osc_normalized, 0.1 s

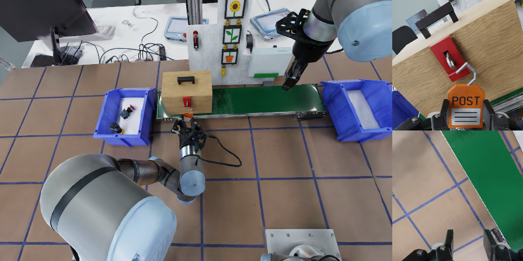R 549 -288 351, 0 0 -100, 86 -50 0, 39. L 547 49 140, 94 10 -33, -6 -88 -46, 43. Camera 183 -26 814, 41 5 -91, -1 -100 -6

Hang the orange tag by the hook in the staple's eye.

[0.000, 0.000, 0.000, 0.000, 0.000, 0.000, 0.09, 0.000, 0.000, 0.000, 0.000, 0.000, 0.000, 0.26]
